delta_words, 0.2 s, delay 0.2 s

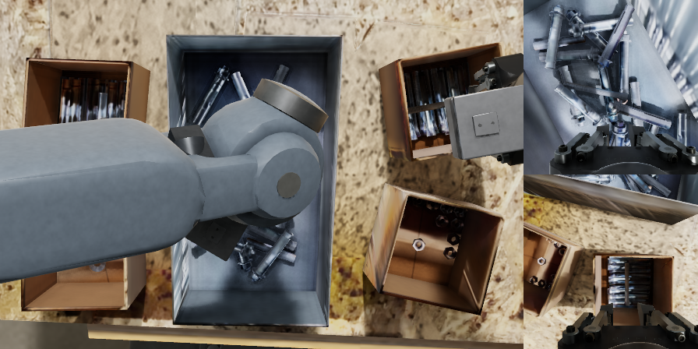R 216 669 15, 0 100 0, -18 0 98, 28. L -2 794 -27, 0 100 0, -86 0 50, 23. Camera 836, 0 100 -7, 100 0 0

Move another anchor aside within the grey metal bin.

R open 1 L left 1 down 9 away 1 ccw 1 close 23
